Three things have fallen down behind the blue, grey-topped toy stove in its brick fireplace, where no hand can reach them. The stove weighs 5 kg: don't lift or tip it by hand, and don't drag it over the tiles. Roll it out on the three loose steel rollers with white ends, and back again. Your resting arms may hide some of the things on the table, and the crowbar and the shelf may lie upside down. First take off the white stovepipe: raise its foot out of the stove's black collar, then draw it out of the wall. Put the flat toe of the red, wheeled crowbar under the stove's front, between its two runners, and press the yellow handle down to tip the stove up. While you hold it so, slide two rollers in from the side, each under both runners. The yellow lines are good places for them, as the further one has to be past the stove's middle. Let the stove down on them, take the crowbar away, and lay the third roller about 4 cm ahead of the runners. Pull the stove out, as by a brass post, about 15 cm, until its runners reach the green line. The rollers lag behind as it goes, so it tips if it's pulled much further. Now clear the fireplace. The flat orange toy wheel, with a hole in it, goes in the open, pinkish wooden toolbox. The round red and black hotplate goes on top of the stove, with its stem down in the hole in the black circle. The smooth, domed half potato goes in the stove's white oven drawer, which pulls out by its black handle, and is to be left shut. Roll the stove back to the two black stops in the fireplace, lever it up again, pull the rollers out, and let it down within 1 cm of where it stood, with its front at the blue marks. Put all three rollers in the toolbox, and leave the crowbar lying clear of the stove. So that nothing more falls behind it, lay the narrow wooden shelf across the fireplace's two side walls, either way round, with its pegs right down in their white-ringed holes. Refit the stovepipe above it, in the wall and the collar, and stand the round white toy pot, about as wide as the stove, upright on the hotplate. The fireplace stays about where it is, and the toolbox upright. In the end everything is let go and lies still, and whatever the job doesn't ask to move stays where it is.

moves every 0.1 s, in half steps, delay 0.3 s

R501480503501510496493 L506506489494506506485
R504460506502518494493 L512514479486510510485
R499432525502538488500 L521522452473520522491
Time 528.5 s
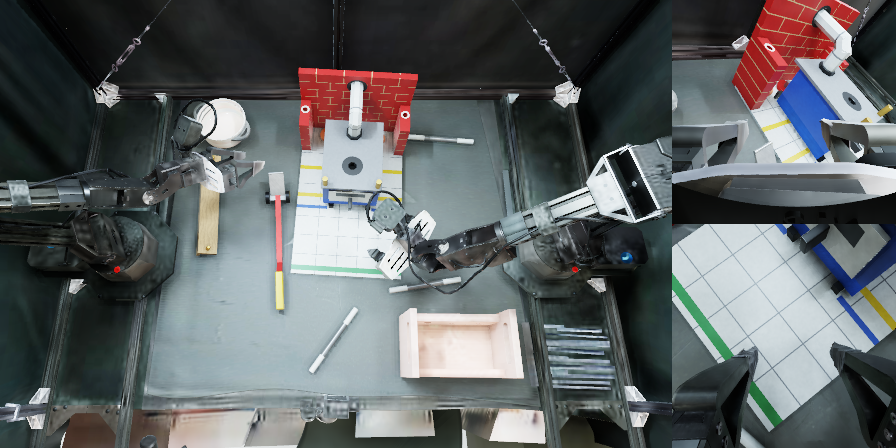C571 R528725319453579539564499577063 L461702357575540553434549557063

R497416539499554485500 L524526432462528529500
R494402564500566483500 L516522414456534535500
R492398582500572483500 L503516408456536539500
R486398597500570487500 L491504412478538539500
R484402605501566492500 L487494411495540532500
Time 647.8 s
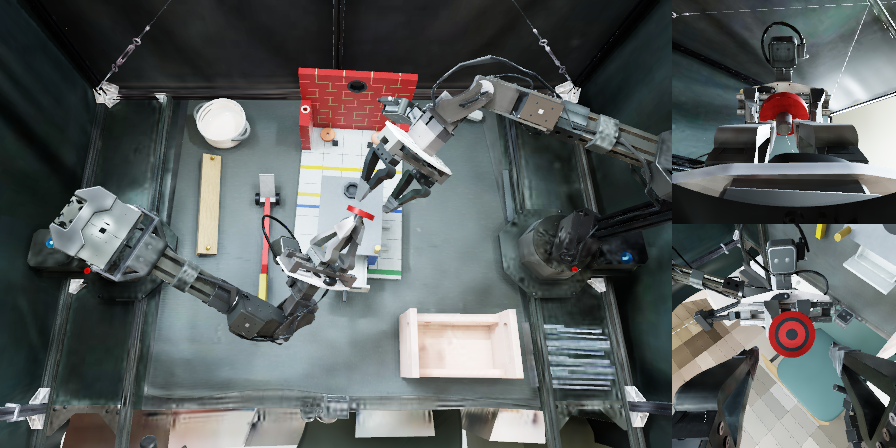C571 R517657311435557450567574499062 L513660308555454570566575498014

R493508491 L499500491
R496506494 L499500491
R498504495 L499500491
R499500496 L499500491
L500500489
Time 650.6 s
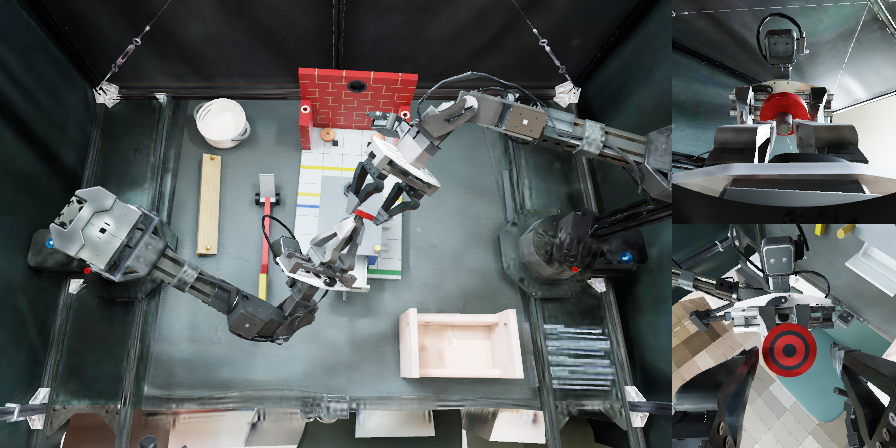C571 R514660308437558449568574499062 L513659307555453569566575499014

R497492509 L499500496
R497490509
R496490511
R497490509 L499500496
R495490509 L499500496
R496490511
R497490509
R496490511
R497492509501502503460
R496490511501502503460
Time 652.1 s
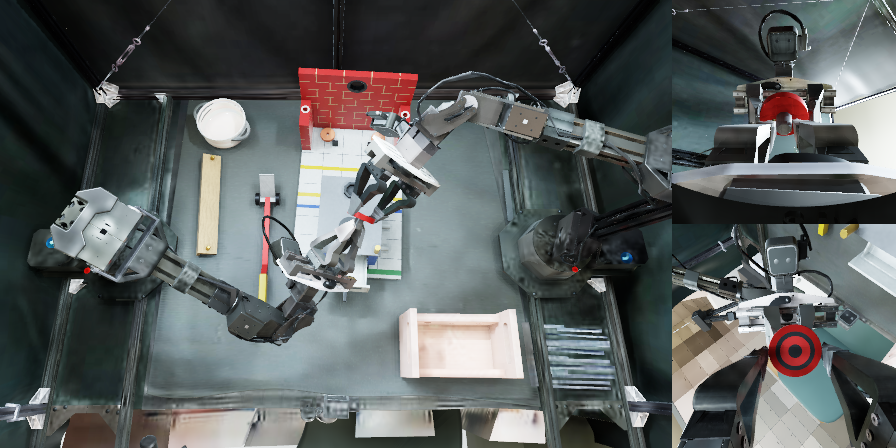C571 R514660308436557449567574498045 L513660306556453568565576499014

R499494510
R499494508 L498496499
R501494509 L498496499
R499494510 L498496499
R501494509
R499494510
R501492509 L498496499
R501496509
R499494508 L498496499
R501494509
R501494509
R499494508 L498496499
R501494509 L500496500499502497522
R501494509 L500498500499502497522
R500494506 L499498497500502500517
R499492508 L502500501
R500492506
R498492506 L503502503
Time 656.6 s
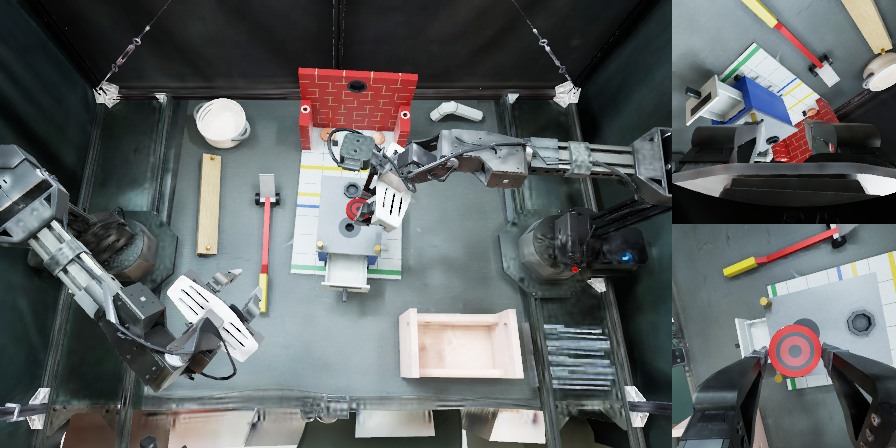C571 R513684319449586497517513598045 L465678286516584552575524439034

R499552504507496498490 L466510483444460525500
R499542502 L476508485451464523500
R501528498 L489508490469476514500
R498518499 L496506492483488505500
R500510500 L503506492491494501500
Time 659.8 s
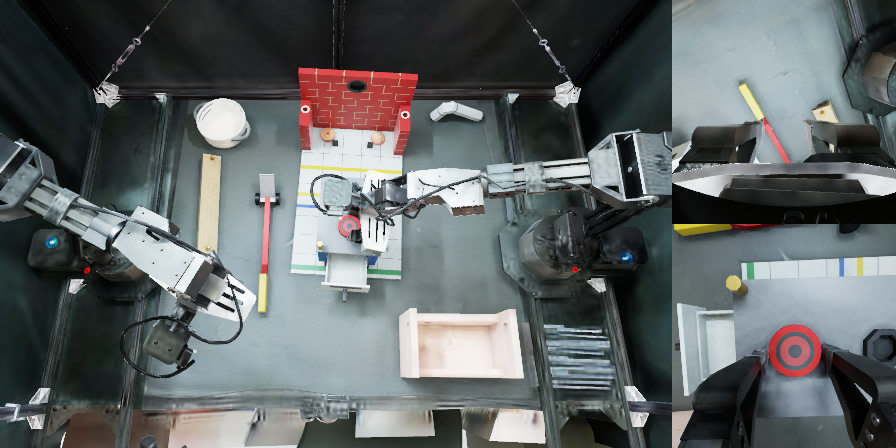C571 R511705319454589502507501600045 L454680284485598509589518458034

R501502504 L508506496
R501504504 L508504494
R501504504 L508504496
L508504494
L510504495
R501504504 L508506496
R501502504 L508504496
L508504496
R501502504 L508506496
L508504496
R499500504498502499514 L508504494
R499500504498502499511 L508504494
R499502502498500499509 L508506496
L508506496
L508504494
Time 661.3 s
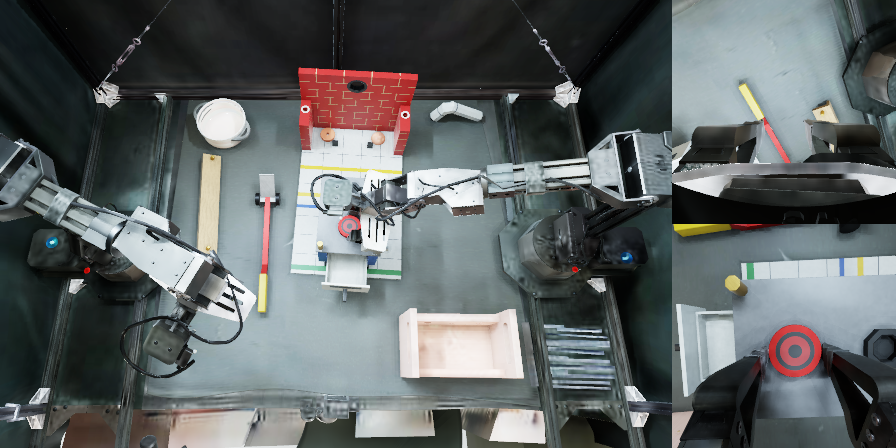C571 R511705319454589502508502600050 L454680284485598509589518458034

R501504503 L508504496
L508506496
L508506494
L508504494
L508506496
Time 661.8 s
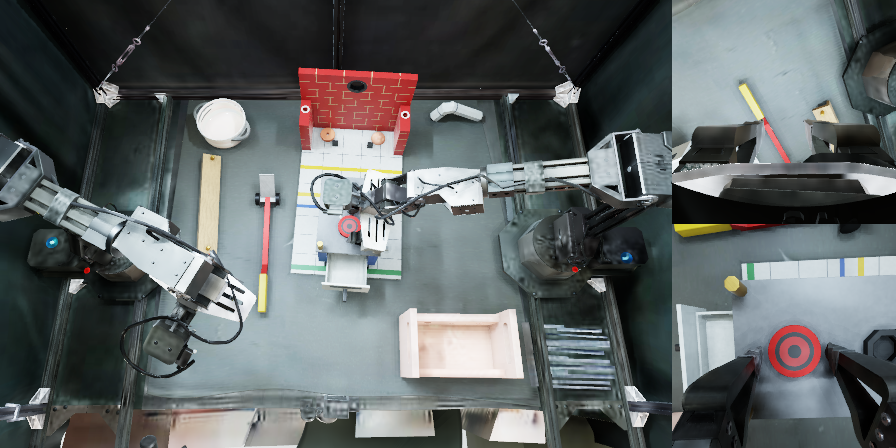C571 R511705319454589502508502600054 L454680284485598509589518458034

R499480502501500503500 L508506496
R497460503 L508504496
R497436503 L508504496
R494418504500502506500 L508504494
R506408519503518503500 L508504494
R520408533505534498500 L508504496
R539430569513554498500 L506506494
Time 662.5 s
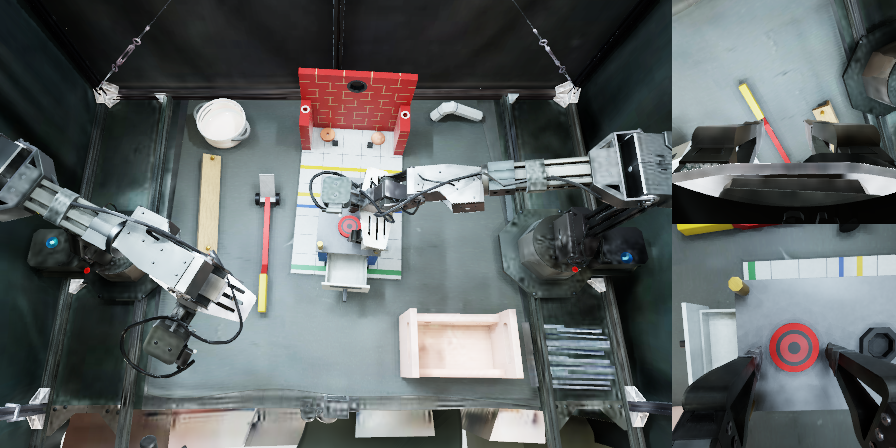C571 R511702319455589501507502600054 L454680284485598509589518458034

R551452595521566501500 L508504494
R546480608524572504500 L508504496
R543510611524574504500 L508504494
R534528608523576508500 L508504496
R527538603519576511500 L508506496
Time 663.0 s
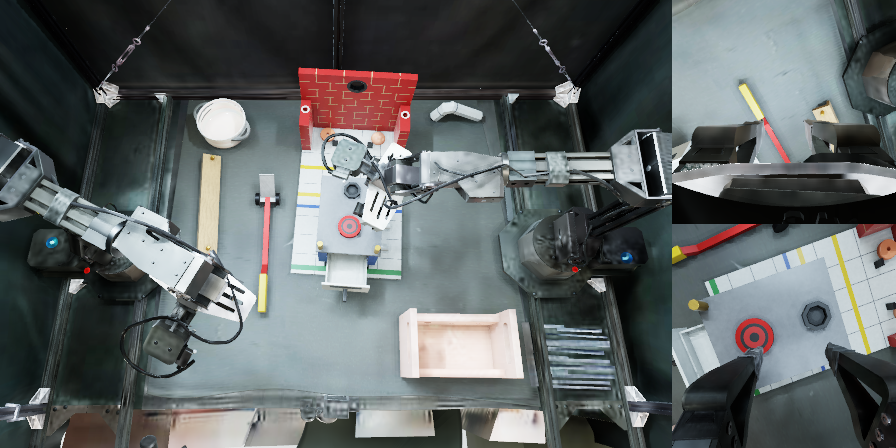C571 R517690331462590523542495590054 L454680284485598509589518458034

R516544597517576512500 L508506496
R513544594515576512500 L508504496
R511550589512576508500 L508504494
R505548587511576510500 L508504494
R501550585512578508500 L508504496
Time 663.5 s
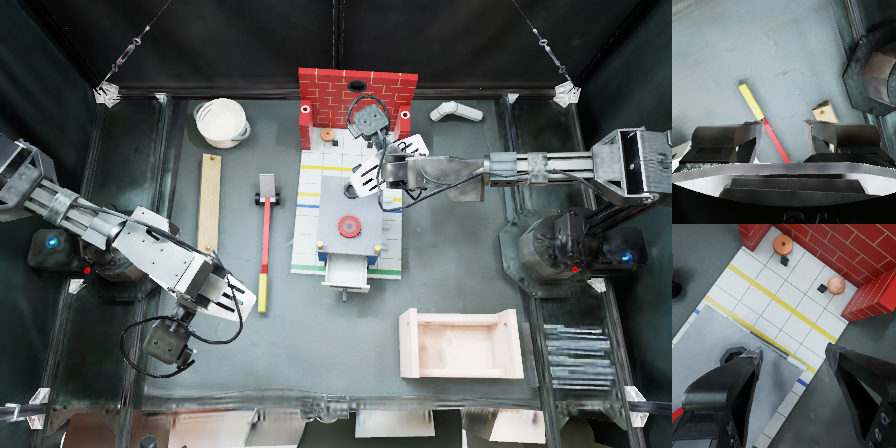C571 R523700354482582554590491543054 L454680284485598509589518458034

R502550584513578507500 L508504494
R504550582513576505500 L508506496
R509554582514576503500 L508504494
R512546574516566502500 L508504496
R512536568517556500500 L508504494
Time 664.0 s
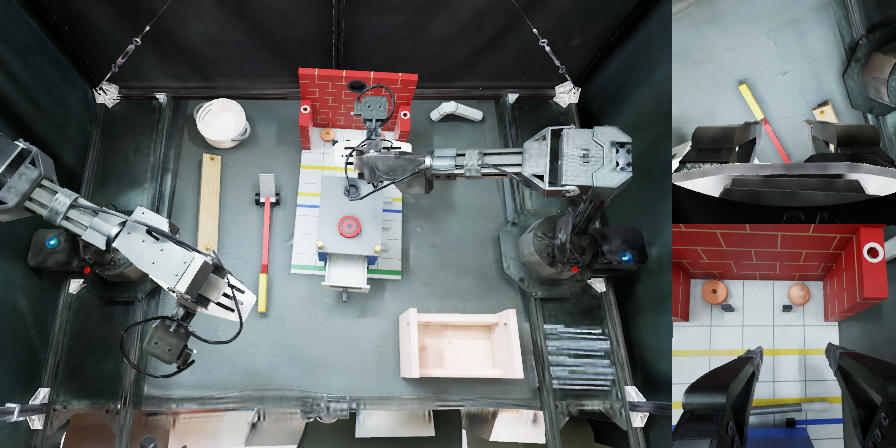C571 R525715370514578561599495484054 L454680284485598509589518458034

R511526553516540502500 L508504496
R510518542516530502500 L508504494
R507506528512516502500 L508504494
R503496520509508503500 L508504496
R499488515508504503500 L508504494
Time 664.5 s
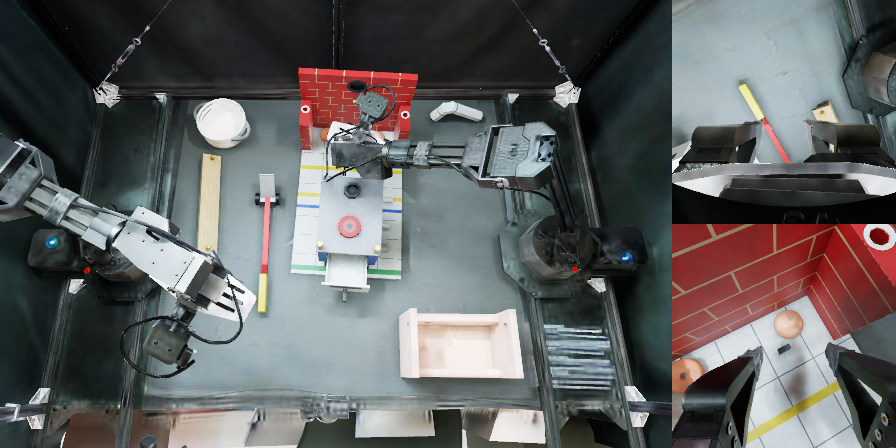C571 R528727382539572558585497447054 L454680284485598509589518458034

R498484512506502502500 L508504494
R498480512505502504500 L508506496
R498478512505502504500 L508504496
R497478509505500504500 L508504496
R499480510506500502500 L508504494
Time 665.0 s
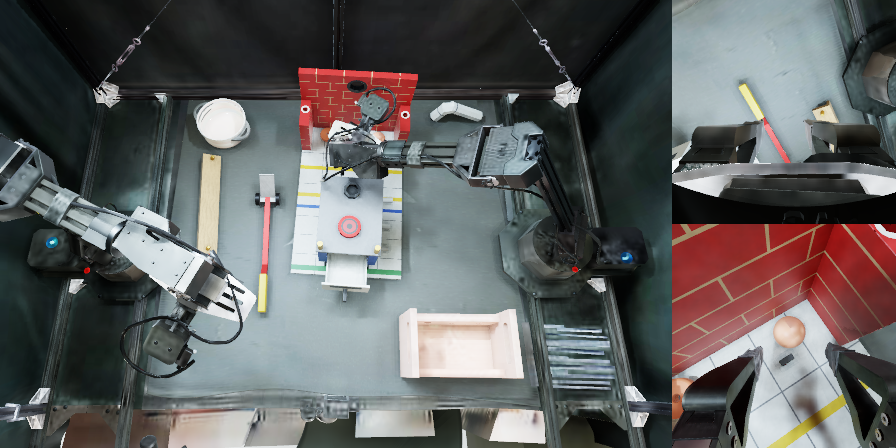C571 R529729383541571557583497445054 L454680284485598509589518458034

R497480509505500504500 L508506496
R497478509505500504500 L508504494
R497478508 L508504496
R499478508506502502500 L508504496
R499478508506502502500 L508504496
R499478508506502502500 L508504496
R497480508 L508504496
R499480508 L508504494
R497480509505500504500 L508504496
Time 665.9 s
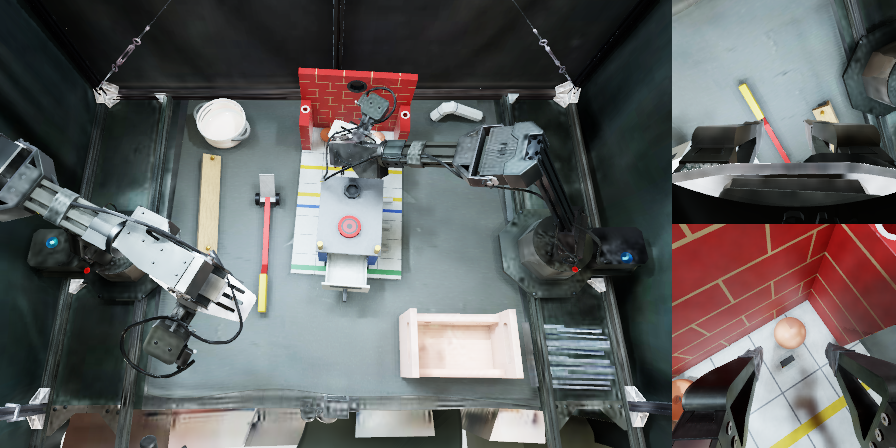C571 R529729384541571558583497444054 L454680284485598509589518458034

R497480508 L508504494
R499480508505502504500 L508504494
R497478508506502502500 L508506494
R497478508 L508504494
R499476510505502504500 L508504494
R495478507505500504500 L508506496
R497480509505500504500 L508506496
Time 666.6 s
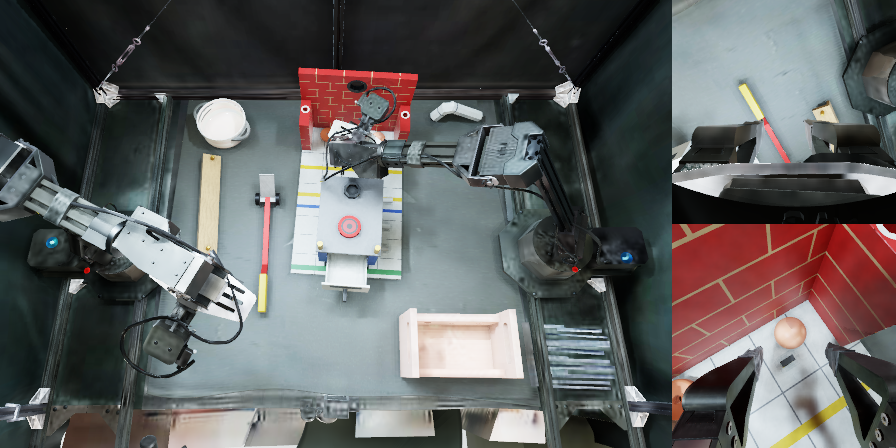C571 R529729384541571558583497444054 L454680284485598509589518458034

R497478508505500504500 L508504494
R497478508 L508504494
R499478508 L508506496
R499478508506502502500 L508506494
R506486513506500502492 L508504494
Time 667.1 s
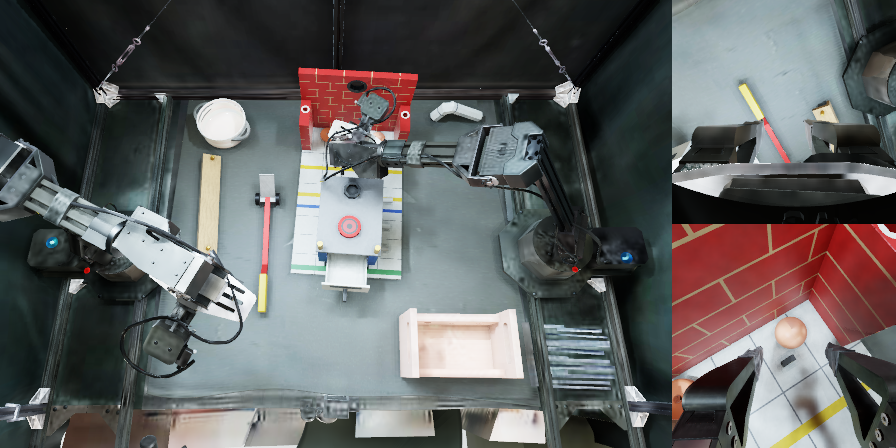C571 R529730384540571558583498445054 L454680284485598509589518458034

R510494519508500503492 L508504496
R517506525508500503495 L508504494
R520510528508500503500 L508504494
R516512527 L508504496
R515512524 L508504496
R511508517 L508504494
R510500514 L508506496
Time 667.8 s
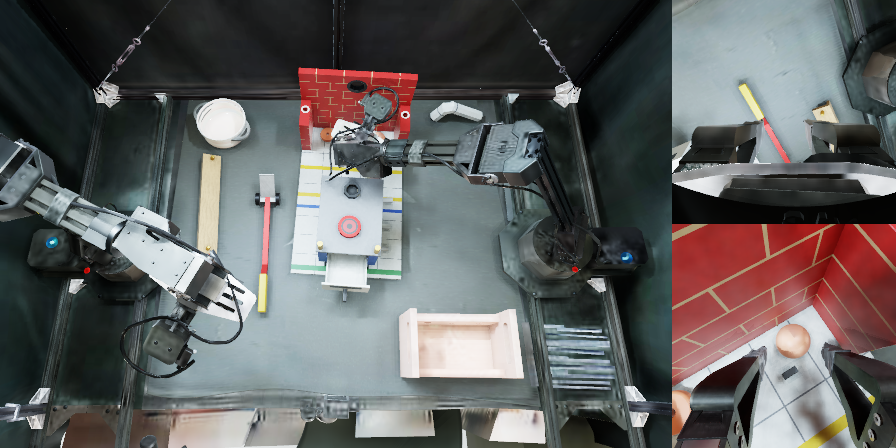C571 R531733387539571559584500445047 L454680284485598509589518458034

R507492509 L508504496
R506492506 L508504494
R506492506 L508504496
R508492507 L508506494
R506490506 L508506494
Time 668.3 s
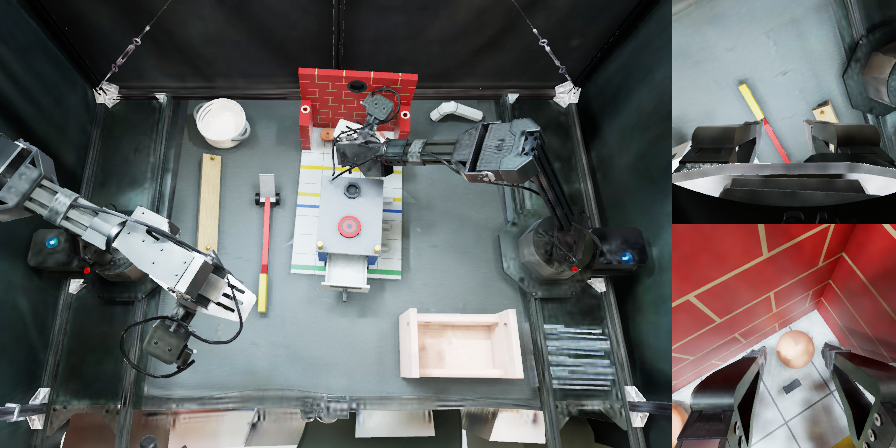C571 R531736389538570560584501446047 L454680284485598509589518458034

R506490506 L508506496
R506490506 L508506494
R504490506 L508506494
R506490506 L508506496
R504492506 L508504496
R504490506 L508504496
R504492506 L508504496
R506492506 L508506496
R502490505 L508504496
R505492504 L506504496
R505492504 L506504496
R503492503 L506504496
R502492505 L504504495
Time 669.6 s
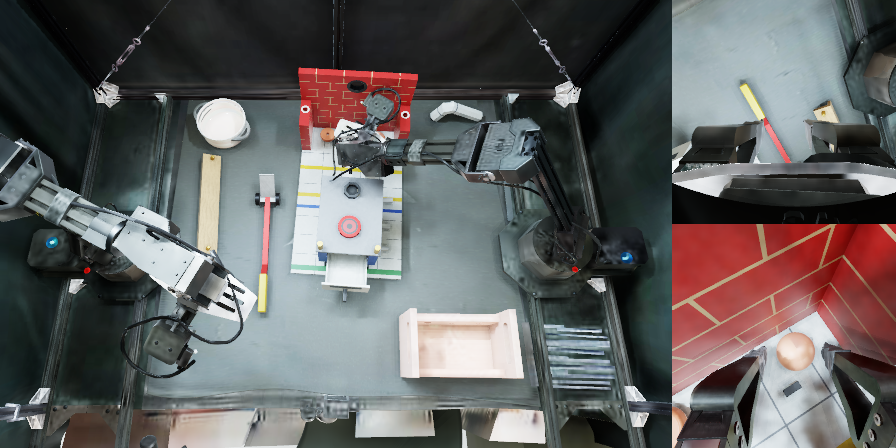C571 R532736389539570560584501446047 L454680283485599509589517458034

R503492503 L504504499
R501492503 L505504498
R501492503 L505504498
R501492503 L503504499
R504492501 L505504498
R505492504 L505504498
R502492505 L503504499
R503492503 L504504499
R503492503500502500460 L504504499
R501494503502502501460 L504504499
R501496503500502500466 L504504499
R503496503502502501469 L503502499
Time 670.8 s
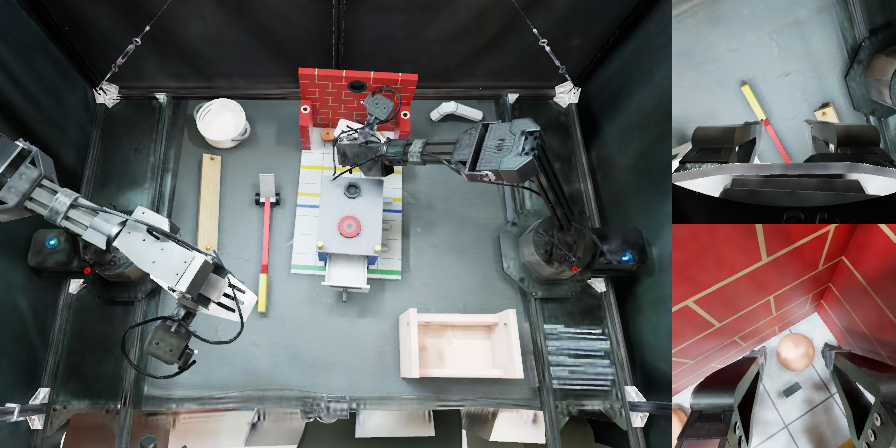C571 R532736389539570560584501445034 L454680283485599508589517459034

R501496503502500501469 L503504499
R501496503500500500469 L503504499
R501496503 L505504498
R503496503 L503504499
L505502498
R501496503 L503504499
R501496503 L504502499
R501496503 L503504499
R501496503 L504504499
R503498503 L504504499
R503496503 L504502499
R504498501 L503504497
R503496503 L503504499
R503496503 L504504499
R501496503 L505504498
R501498503 L503504499
R500482500 L503504499
R497466501501500503490 L503502499
R496458501 L504504499
R494450500 L504504499
R490448499502500505490 L503502499
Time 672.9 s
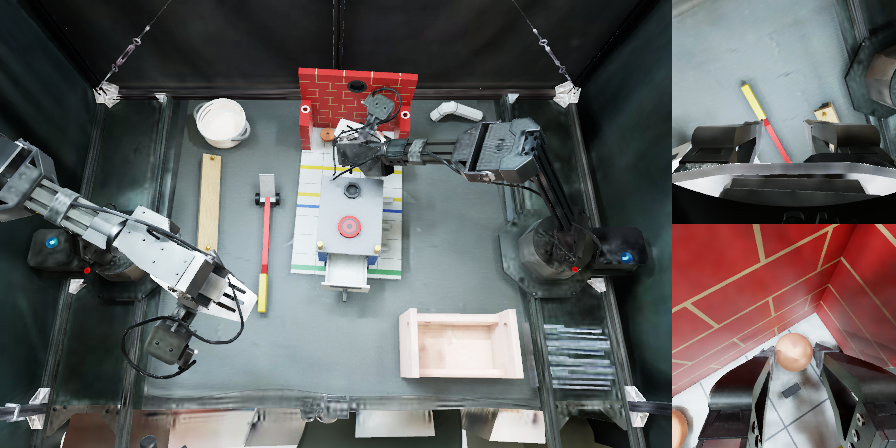C571 R532735389539570560584500445032 L454680283485599508590517459034

R490446499504500506490 L503504497
R486446497504500506490 L503504497
R483444494504498508490 L504504499
R480446491502498505490 L503502497
R480446491502498505490 L503504497
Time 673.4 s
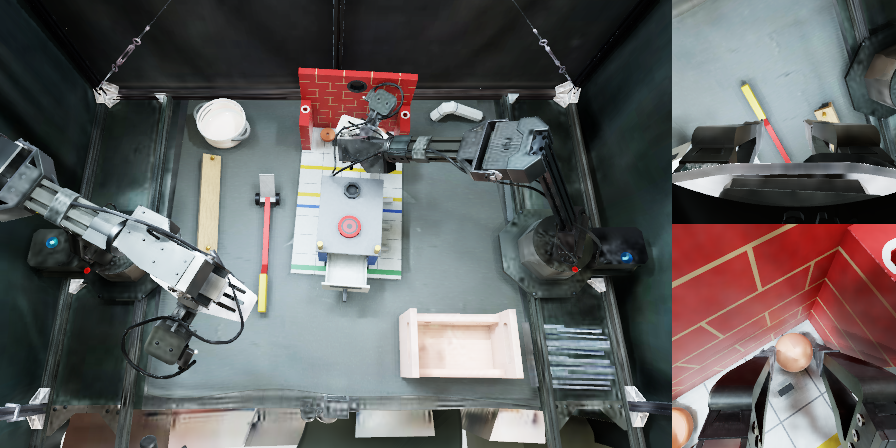C571 R533730389540570559583499444032 L454680283485599508590517459034

R479448488502496505490 L505502498
R478446486502496507490 L503504499
R473432473499498508490 L504504499
R469422461497500508490 L503504499
R460406435493504514490 L503502499
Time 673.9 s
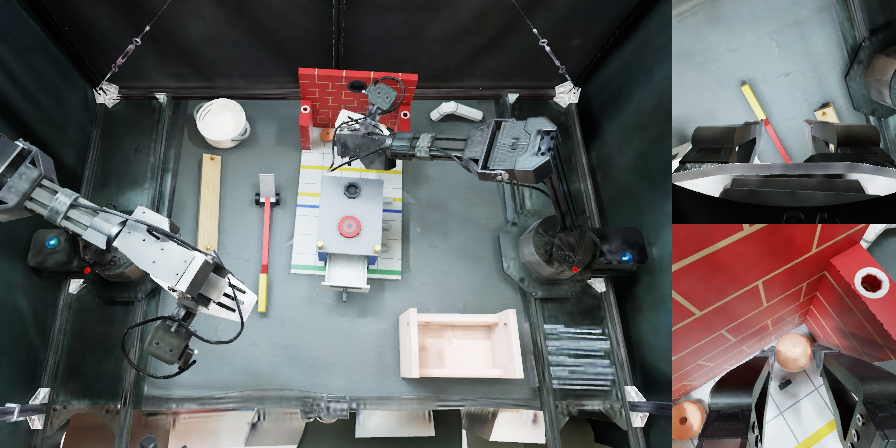C571 R532724387540570559583499444032 L454680283485599508590517459034

R454396409488510521490 L503504499
R456394386486514527490 L505504498
R459402371481516529490 L504504499
R466412363481510529490 L503502499
R471420356482504527490 L504502499
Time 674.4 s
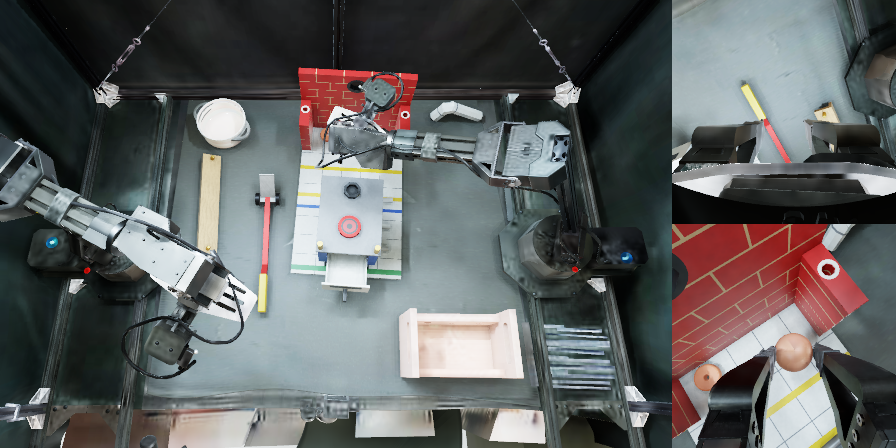C571 R527711376539576552580500440032 L454680283485599508590517459034

R475434351485488518490 L504502499
R476444347487476512490 L505502498
R475460344489462500490 L503504499
R471472343490452492490 L504504499
R467480348493444485490 L503504499
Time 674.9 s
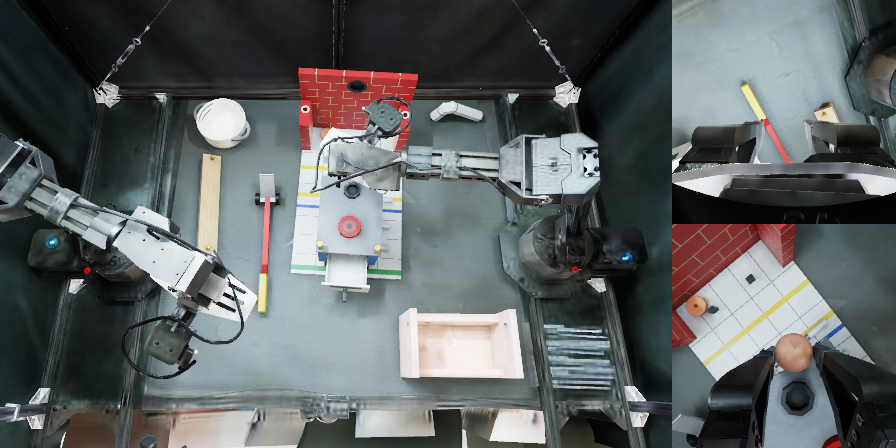C571 R521697344528587540579502439032 L454680283485599508590517459034

R464490351496440482490 L503504499
R461500365495442483490 L503504497
R459506377497448486490 L505504498
R465520409495462490490 L503504497
R473532433496472494490 L503504499
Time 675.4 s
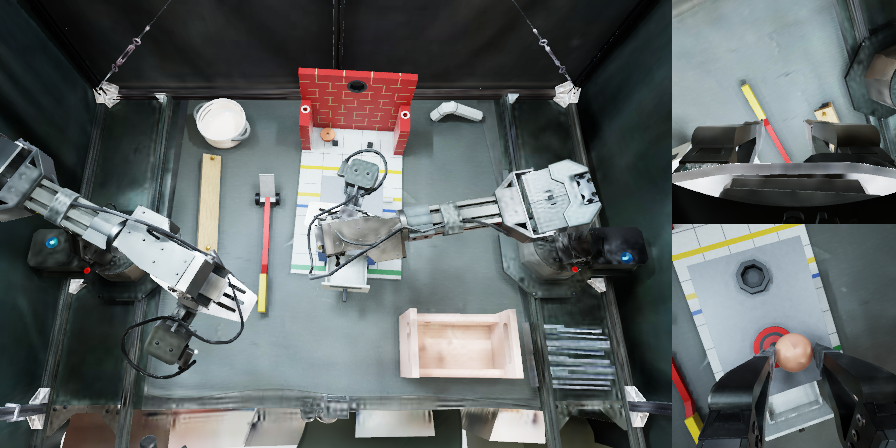C571 R514696313522587544596489475032 L454680283485599508590517459034

R486538463497486497490 L504504499
R492538480498494499490 L505504498
R497526490 L504504499
R501518492 L503504499
R501506492 L504504499
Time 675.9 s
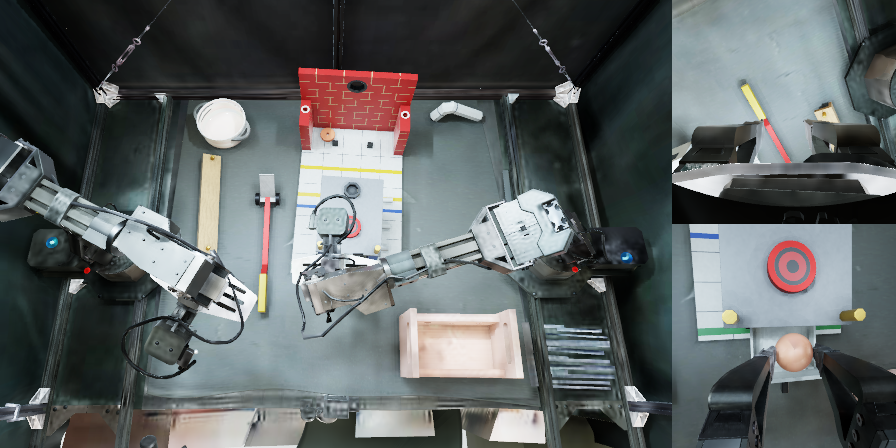C571 R510703301519587546598482493032 L454680283485599508590517459034

R501500492 L504504499
R503496492 L504504499
R501498492 L505502498
R501494490 L504504499
R501494492 L503504499
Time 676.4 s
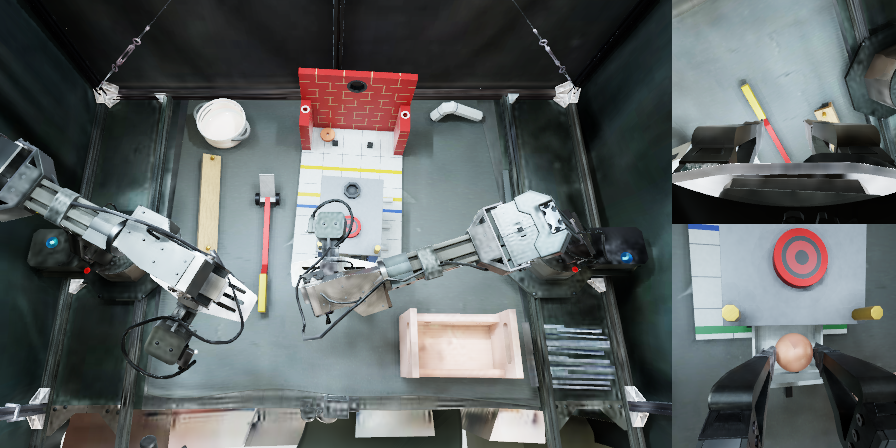C571 R509706301519587546598481494031 L454680283486599507590516459034

R501494492
R503494492 L503504499
R501494492
R501496490 L503504499
R501494492 L503504499
R501494492
R501496492
R501494492
R501494492
R501494492
R501494492
R501496492
R503500491
R505510491501498504490
R506520489
R507522487
R505524487
R504530489
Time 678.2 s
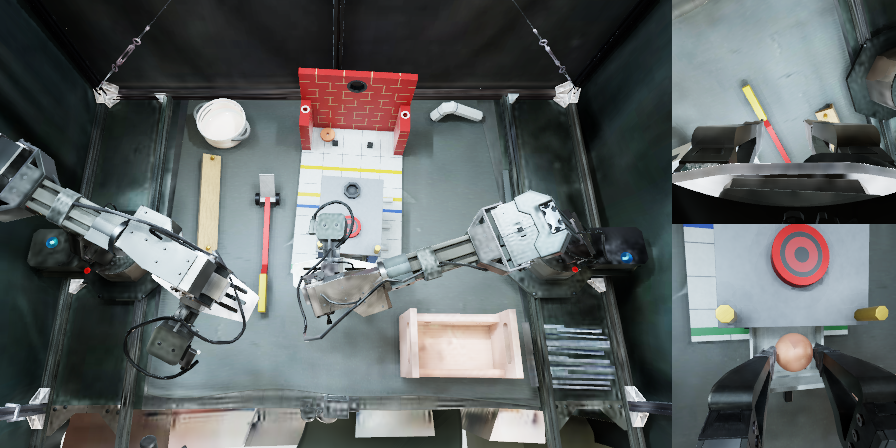C571 R510710301520587546598481494031 L455681283485599507590516459034

R502522488
R502520488
R500512487
R500508487
R502504488
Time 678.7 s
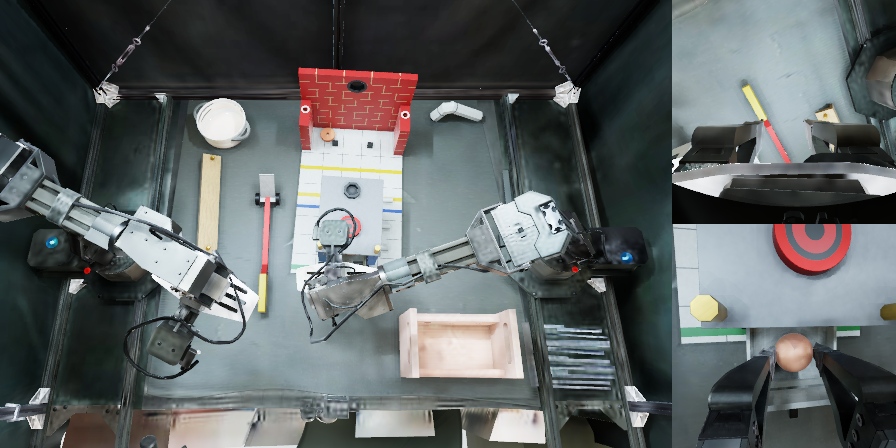C571 R510717301518587546598482494031 L455681283485599507590516459034

R504502489
R501502490
R504502489
R504502489
R504502489
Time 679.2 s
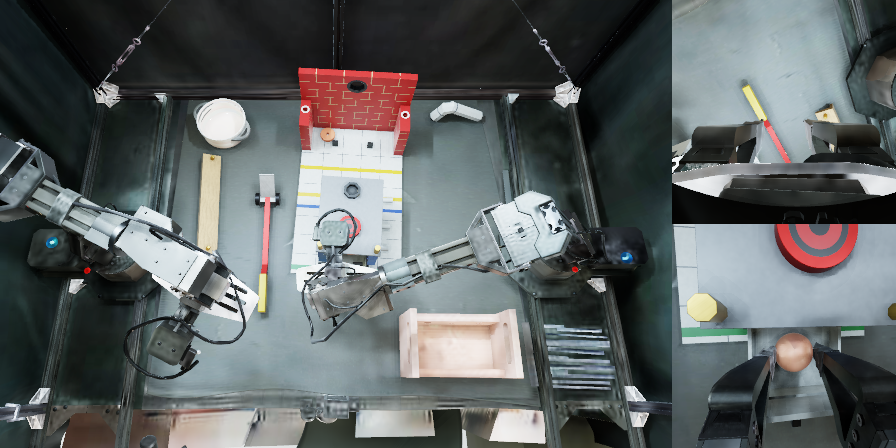C571 R510718301518587546598483494031 L455681283485599507590516459034

R502500488
R503500491
R503502491
R501502490
R504500489
R502502488
R504500489
R504502489501498498514
R502502488501498498513
R502500488501498498511
R503502486
R500498487
R500496489
R500494489
R497494490
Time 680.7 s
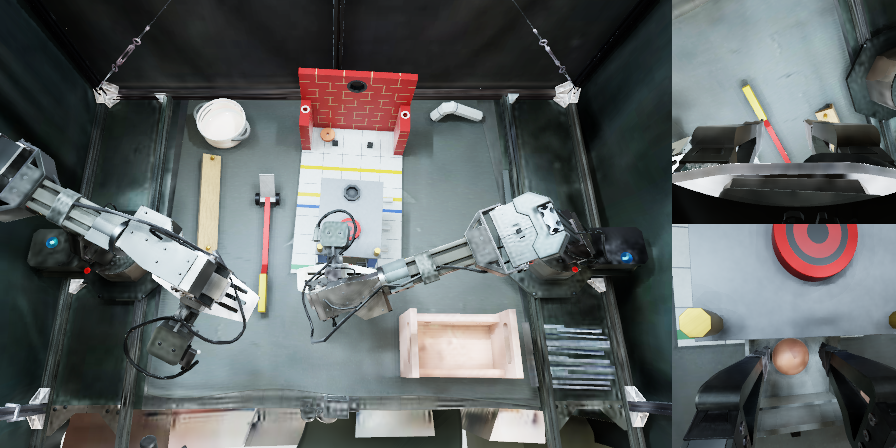C571 R511719301519587546598482494042 L455681283485599507590516459034

R497494490
R498494493
R496494492
R495474490499496504500
R493452491498496506500
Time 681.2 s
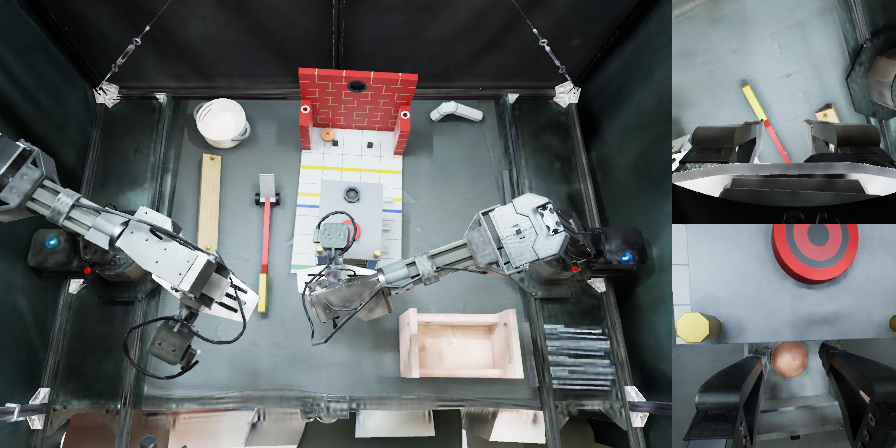C571 R511719301519587546598482494043 L455681283485599507590516459034

R493432491498498506500
R493414491497498508500
R494406494499498508500
R495402496499496508500
R498396512509492512500
R501388526516488514500
R500404572522486516500
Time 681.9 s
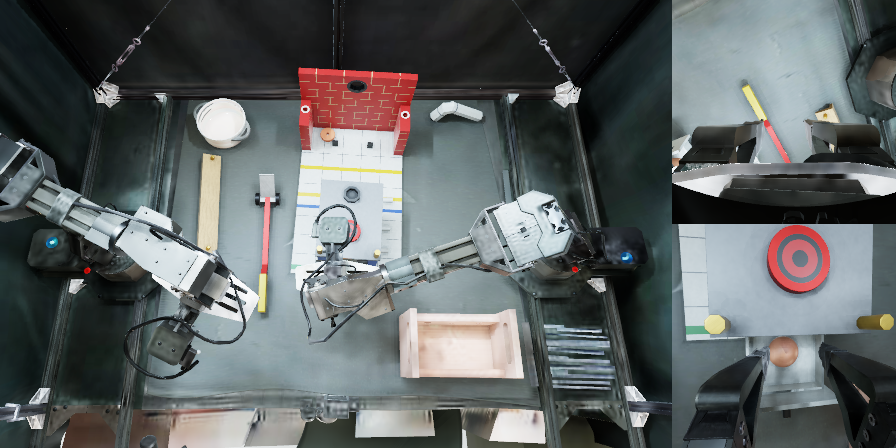C571 R511709300519586546598481494043 L455681283485599507590517459034

R496424611524486517500
R495452638521486514500
R496472654519488513500
R496488654515488512500
R495494645514484509500
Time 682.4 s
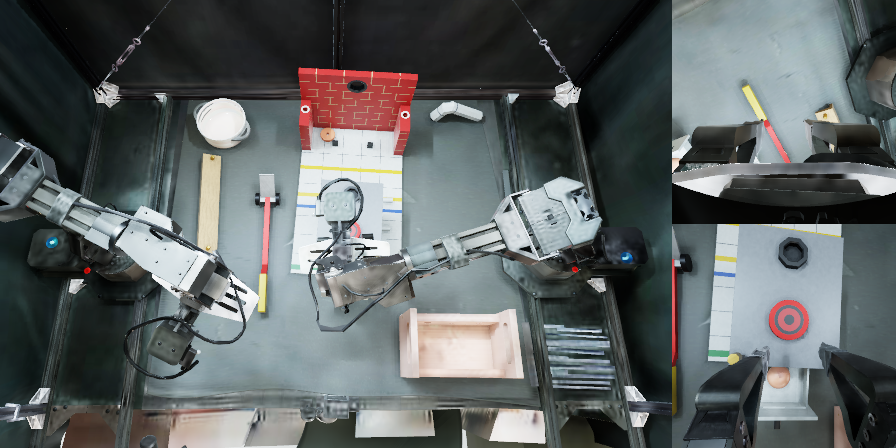C571 R511693316508580559599488503043 L455681283485599507590517459034

R494504642512482508500
R490512639511482510500
R487526638507480509500
R487538636506480506500
R486548629506480508500
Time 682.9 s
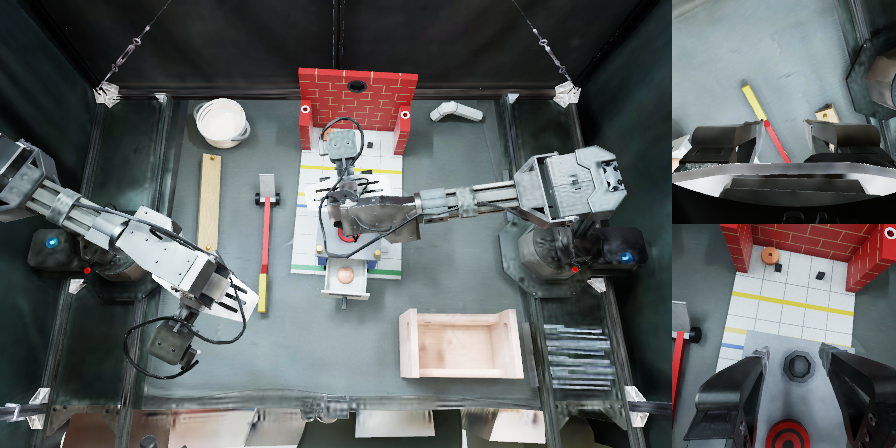C571 R510696344498575566599492513043 L455681283485599507590517459034

R484560622504478508500
R482572602502478505500
R481574589502480505500
R482568568502484505500
R482566555502486505500
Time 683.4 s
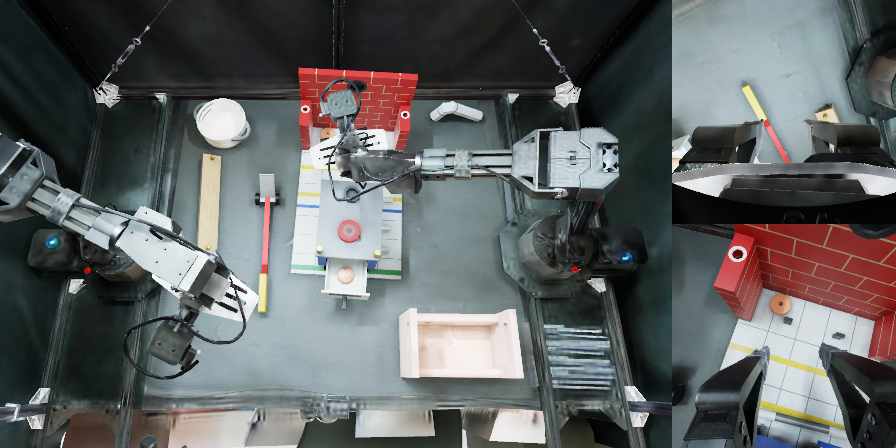C571 R507708372484573566596496527043 L455681283485599507590517459034

R484552539503488503500
R485542529503492503500
R489524519503494503500
R490512516
R496502511
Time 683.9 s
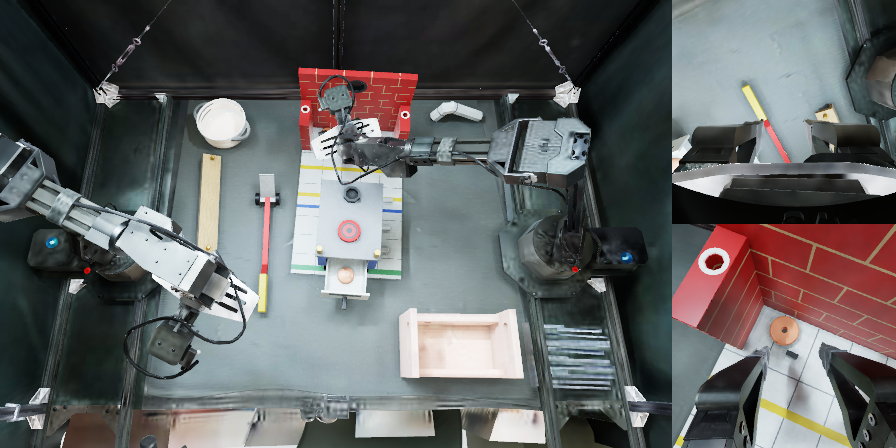C571 R503724385475572564593498538043 L455681283485599507590517459034

R495498507
R495492507
R495492507
R495490507
R495488507
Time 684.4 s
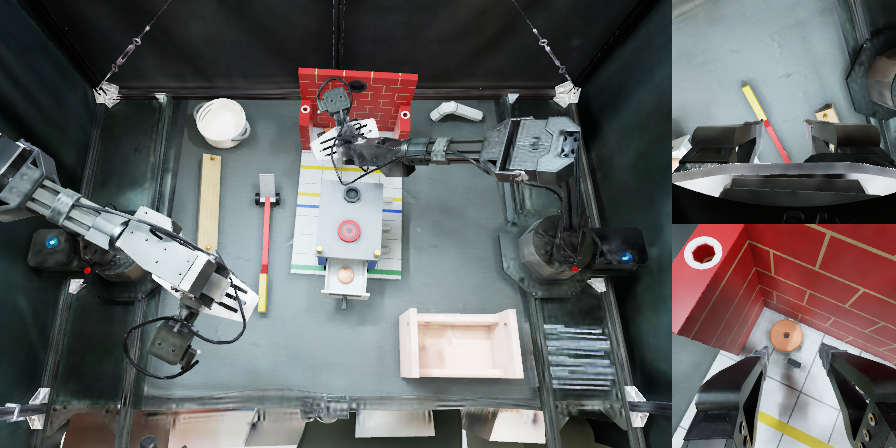C571 R503727386474572564592498539043 L455681283485599507590517459034

R494488504
R495490507
R495490507
R495488507
R495490507
R496490505
R495490507
R496490505
R488496509501500504505
R484504515500500506505
R477512522500500506500
R476514525502500507500
R480514527502500507500
R482512527502500507500
R483504524
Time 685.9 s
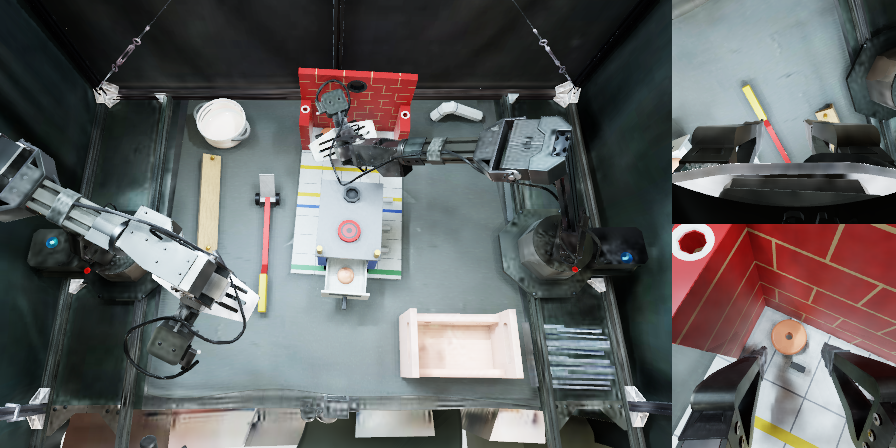C571 R501732388473573563592499540047 L455681283485599507590516459034

R487496519
R487488512
R490486511
R490486511
R490486509
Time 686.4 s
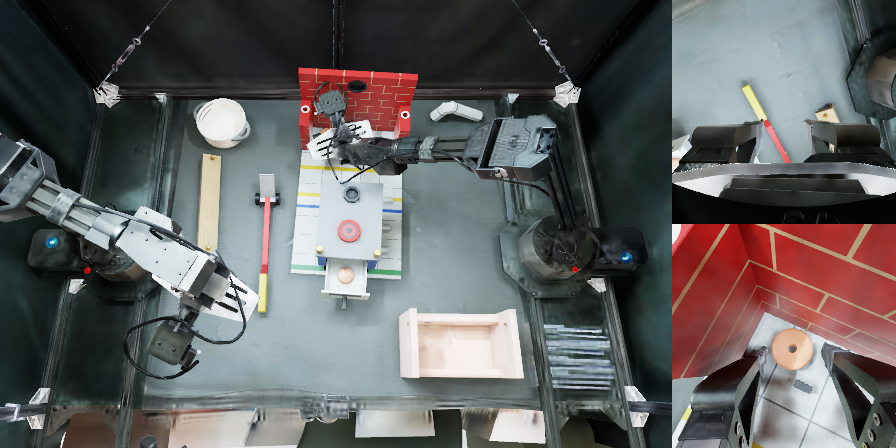C571 R500736391472572563592500540047 L455681283485599507590516459034

R491484507
R491484507
R491484507
R492486510
R493488508
R492484510
R491484507
R491484507
R492488510
R491484507
R494488506
R495490507
R495490507
R495490507
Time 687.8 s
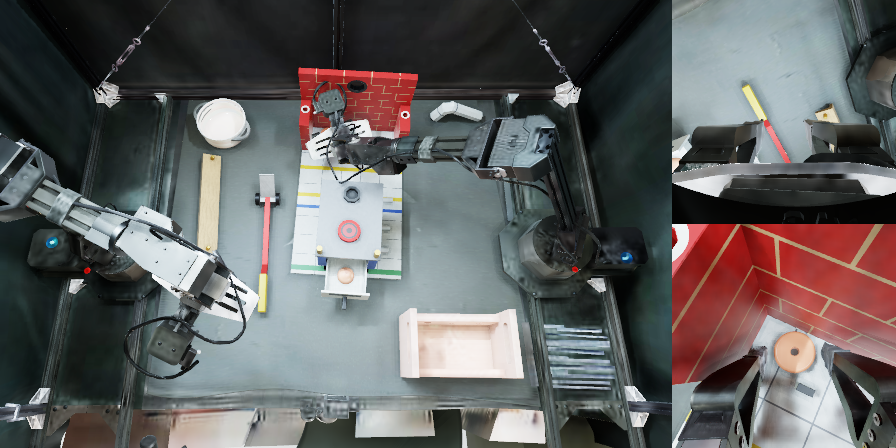C571 R499735391472572563592501540047 L455681283485599507590517459034

R495490507
R494488506
R495490507
R495488507
R495488507501502503460
R495488507501502503460
R494490506501502503466
R492488504501500503466
R496490505501500503466
R494488504
R495488507
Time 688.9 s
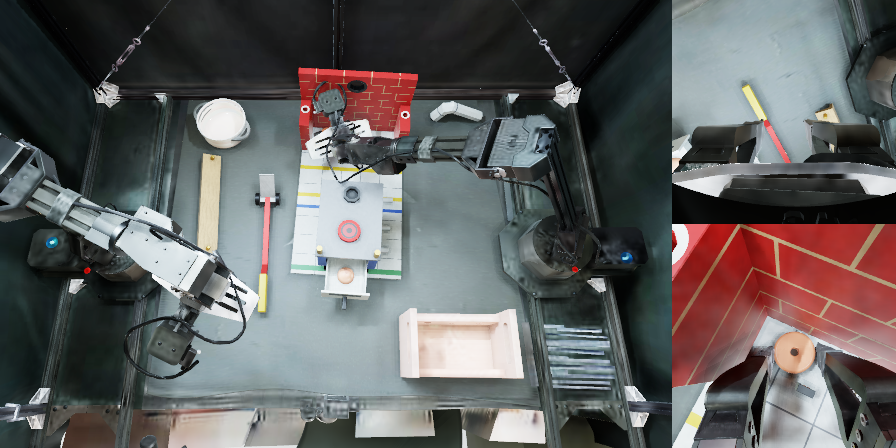C571 R499735391472572563592501540035 L455681283485599507590517459034

R494490504
R495488507
R496490505
R496488505
R495490507
R496490505
R496488505
R496488505
R495488507
R496490505
R495490507
R495488507
R494472504
R494458504
R491450501
R490440503504500508490
R489440500504500508490
R490440499504500506490
R489444494
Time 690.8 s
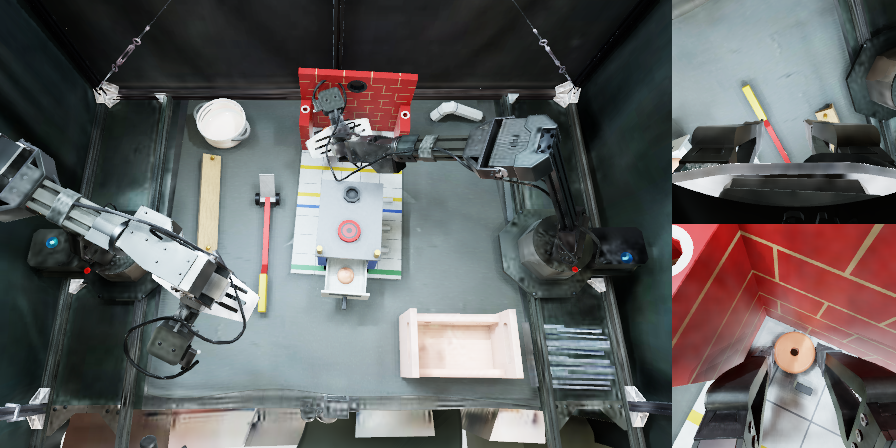C571 R500733391473573563592500539035 L455681283485599507590517459034

R487442493502498505490
R490444488502496505490
R492446482502496505490
R496450482
R500454483
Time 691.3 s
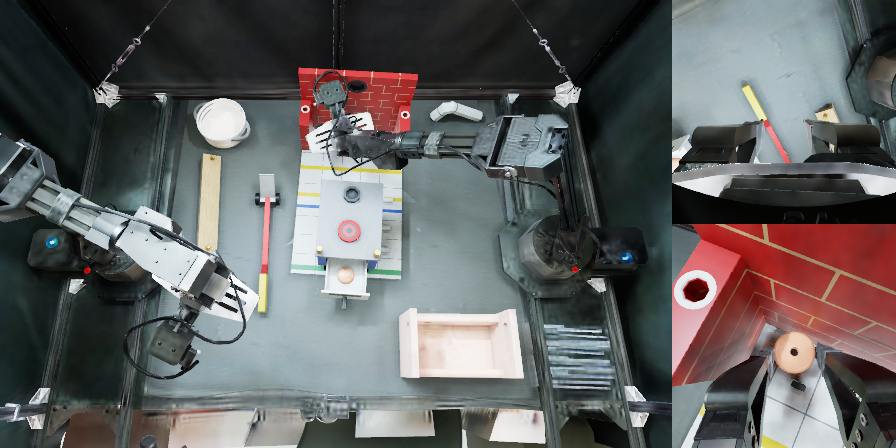C571 R500727391473572564592500539035 L455681283485599507590517459034

R506446470495506502490
R510436459489516502490
R524422432482532504490
R532412410476546506490
R546408391472558507490
